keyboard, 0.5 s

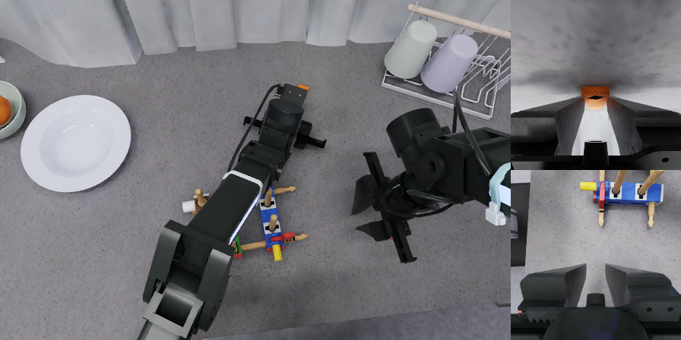R 175 618 165, -31 95 -5, -20 -1 98, 23. L 84 745 423, 27 64 72, -94 0 35, 26. Camera 756, 1 92 38, 100 -1 0

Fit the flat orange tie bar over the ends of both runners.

R> a8 r7 w3 i6 q2 j1 z5 L> a4 r19 s4 k1 e1 x26
